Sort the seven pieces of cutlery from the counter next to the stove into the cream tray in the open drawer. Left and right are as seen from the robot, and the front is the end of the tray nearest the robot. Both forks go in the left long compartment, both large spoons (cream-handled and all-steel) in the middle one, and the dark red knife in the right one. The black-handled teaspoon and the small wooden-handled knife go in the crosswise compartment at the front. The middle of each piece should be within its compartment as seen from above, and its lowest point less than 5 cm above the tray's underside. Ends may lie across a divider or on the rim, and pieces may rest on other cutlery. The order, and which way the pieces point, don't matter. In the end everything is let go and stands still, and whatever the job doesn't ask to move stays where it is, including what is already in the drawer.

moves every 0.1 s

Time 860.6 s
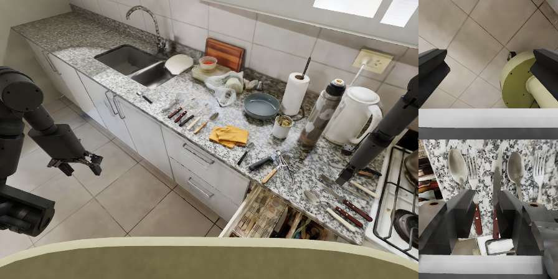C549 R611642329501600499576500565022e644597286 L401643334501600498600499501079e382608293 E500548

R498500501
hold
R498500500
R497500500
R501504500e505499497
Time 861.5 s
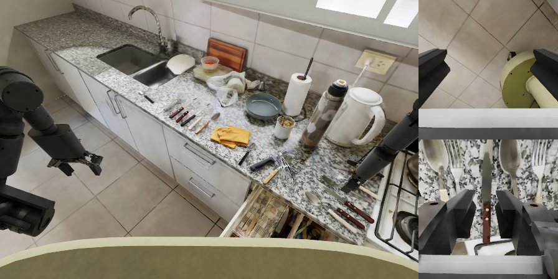C549 R621653326502600501575498566022e658591274 L401643334501600498600499501079e382608293 E500548

R523526478499501501500e534479467
R514516484499502502500e520486478
R504506494e508494491
hold
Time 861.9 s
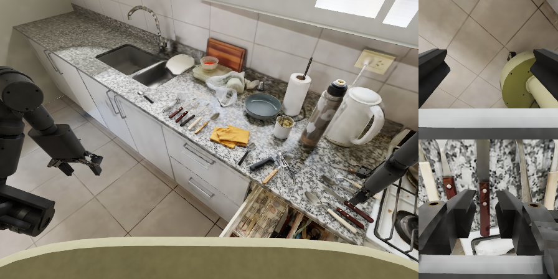C549 R627659320501600500577499564022e667586266 L401643335501600498600499501079e382608293 E500548

R497500500
R498499501
R498499501
R498500500
R498500500
hold
R498500500
R498500500
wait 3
R499506500500500500509
R500512500500500500509
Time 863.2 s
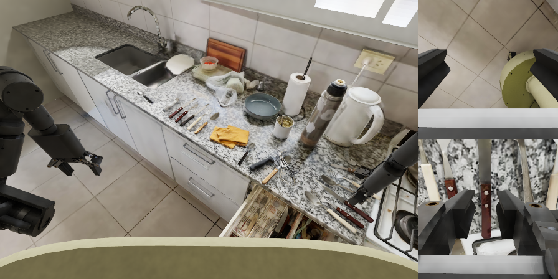C549 R626660321501600500577499564023e667586266 L401643334501600498600499501079e382608293 E500548

R500514500500500500507
R500514499
R500510499
R500510500
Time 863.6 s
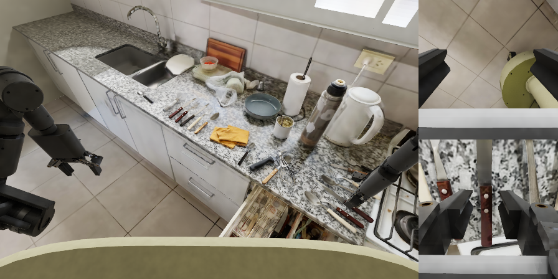C549 R626666321501600500577499564029e667588264 L401643334501600498600499501079e382608293 E500548

R500513500
R500510499
R500507500
R499504500500499500471
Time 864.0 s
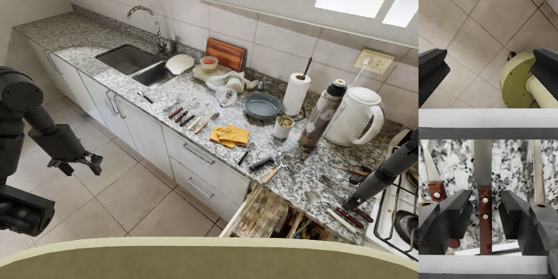C549 R626670321501600500577499564023e666589264 L401643334501600498600499501079e382608293 E500548

R499501500500499500471
R500500500500500500483
R500500500500500500487
R500500500500500500487
R500500500500500500487
R499494500
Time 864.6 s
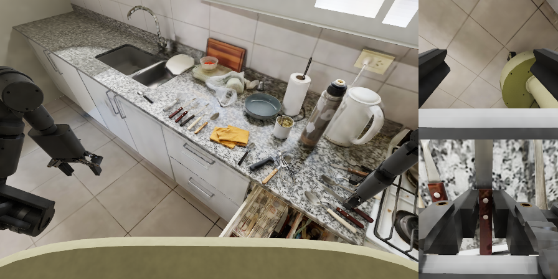C549 R626669320501600500576499565014e666589264 L401643334501600498600499501079e382608293 E500548

R499488500
R500487500e503489503
R500487500e503489503
R500486501
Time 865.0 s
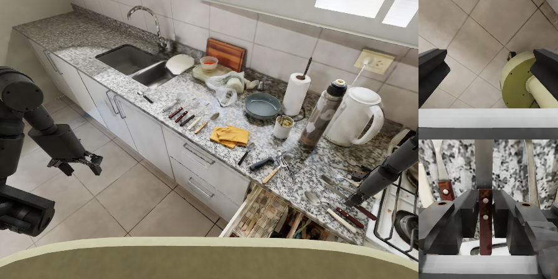C549 R626665321501600501576499565014e667586265 L401643334501600498600499501079e382608293 E500548

R500486500
R500487500
R500487500
R499486500
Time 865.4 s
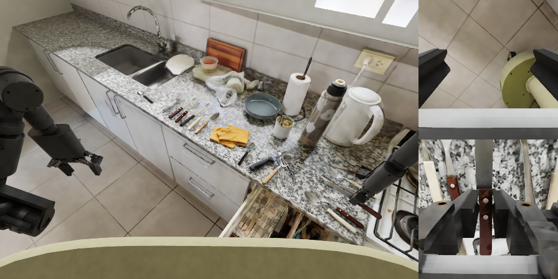C549 R626659320501600500576499565014e667584266 L401643334501600498600499501079e382608293 E500548

R500486500
R500486501
R500486501
R499486500
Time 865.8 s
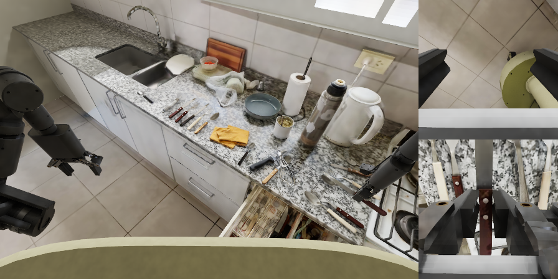C549 R626653320501600500576499565014e668582267 L401643334501600498600499501079e382608293 E500548

R499487500
R500493500e502492501
Re502494500
hold
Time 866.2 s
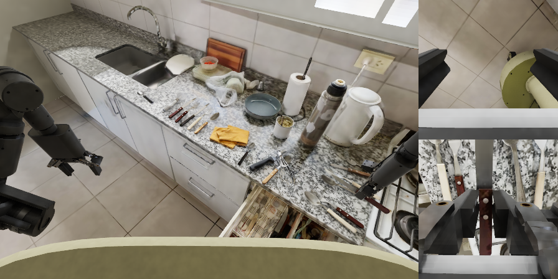C549 R626649320501600500576499565014e668580268 L401643334501600498600499501079e382608293 E500548

hold
hold
R481505497499493503490e496504505
R436513485499474508490e484512517
R392517465498455513490e472519528
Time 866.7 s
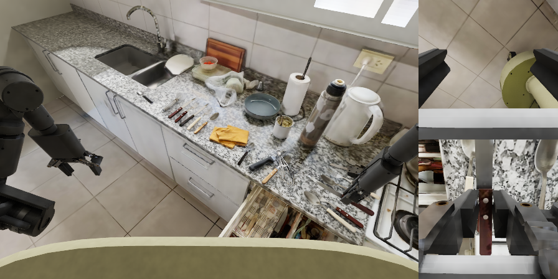C549 R607653315493600498555506583014e664583272 L401643334501600498600499501079e382608293 E500548

R377513445498447516490e463520534
R394505437499451515490e464516530
R435500453499468510490e475510520
R476499481499488504490e490504507
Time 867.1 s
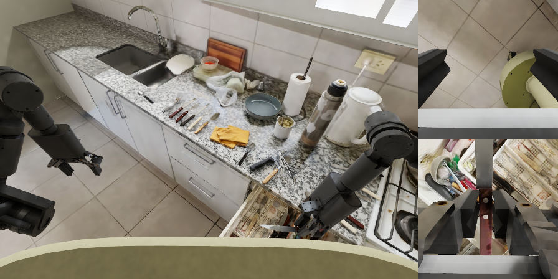C549 R570656295479597487498513599014e652589283 L401643334501600498600499501079e382608293 E500548

R496499497
hold
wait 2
R499504501501498500490e499500501
R496516505503492499490e494500505
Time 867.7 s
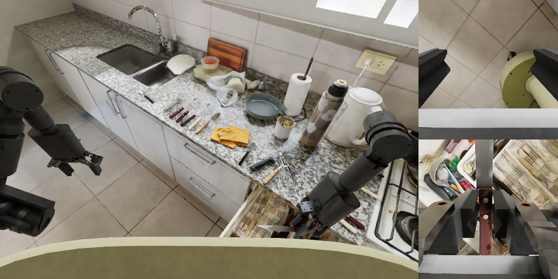C549 R569657296480597488494511599014e651589284 L401643335501600498600499501079e382608293 E500548

R493531510505484497490e487500511
R494542513507478495490e482499515
R500550517509473493490e480498516
R508554522511468491490e479496517
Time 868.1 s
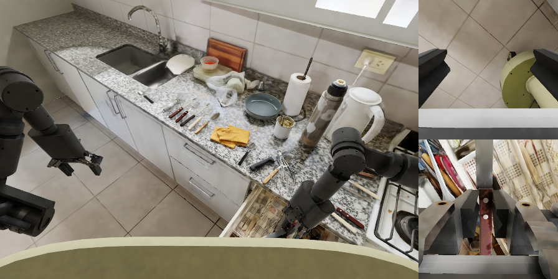C549 R569677302492600494458502591014e644588290 L401643334501600498600499501079e382608293 E500548

R515551526512467489490e479494517
R519542527511470489490e481493515
R518531524509476491490e485494512
R511517516505485494490e490496507
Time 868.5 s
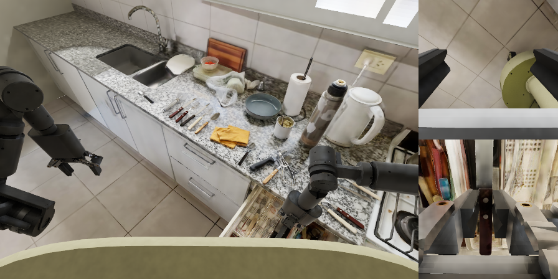C549 R577693313507599508425500566014e637585296 L401643334501600498600499501079e382608293 E500548

R504506507502495497490e495499503
hold
hold
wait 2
R501506500
